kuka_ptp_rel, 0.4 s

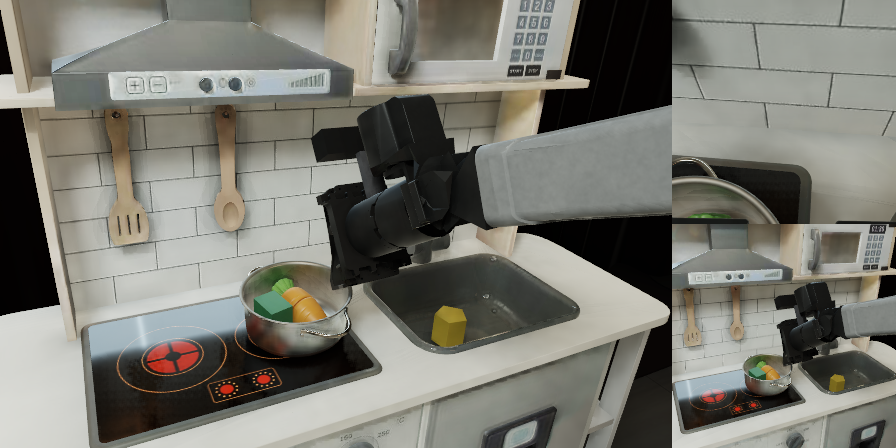R joints 8 93 69 -11 2 2, 452 57 112, 82 8 -57, 9 -100 -2, 6. Camera -21 300 421, 82 -40 -41, -42 -90 5

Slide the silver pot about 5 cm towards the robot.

PTP_REL {A1 0.87, A2 -2.46, A3 -2.16, A4 -0.32, A5 1.20, A6 0.73}
GRIP(0.0)
